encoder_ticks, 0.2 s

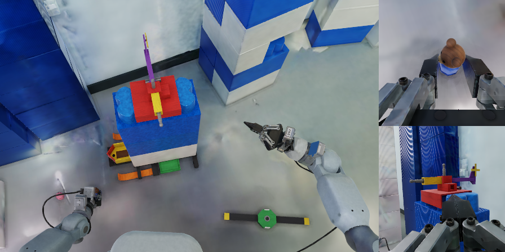R joints -23 19 -30 81 90 31 -67, 497 -229 581, 34 91 24, 93 -36 6, 0. L joints 72 -37 13 -85 -63 2 -20, 367 360 34, 61 0 -79, -1 -100 0, 26. Camera 52 -42 1570, 40 0 -92, 4 -100 2
1784,2263,1710,2972,3067,2399,1281,0,2865,1629,2201,1086,1329,2070,1822,26

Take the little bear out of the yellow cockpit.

1784,2263,1710,2972,3067,2399,1281,0,2863,1628,2201,1087,1329,2070,1822,42
